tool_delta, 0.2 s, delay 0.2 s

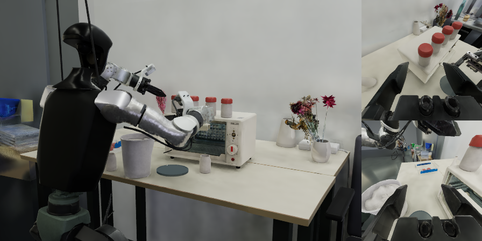R -45 232 1264, -75 20 63, 65 3 76, 65. L -74 151 1386, 87 46 19, 22 -1 -97, 65. Camera 412, 0 18 98, 100 0 0

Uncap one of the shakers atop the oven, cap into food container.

R501502499499500499501 L511501498500505500501
